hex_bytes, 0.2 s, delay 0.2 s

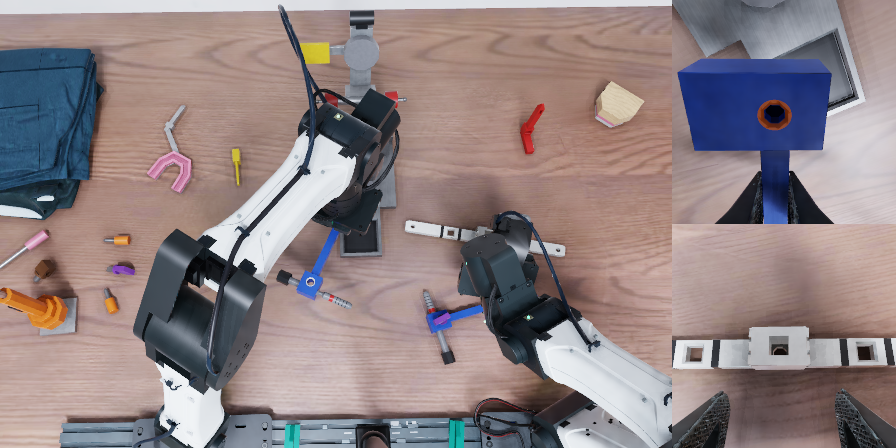R 238 846 252, 12 73 67, 99 -1 -17, 51. L 3 790 283, 0 100 -3, 91 -1 -41, 11. Camera 891, 0 94 33, 100 0 0

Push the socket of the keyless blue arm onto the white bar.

80B7F97F880380D8036D38068067FA800800800FFF
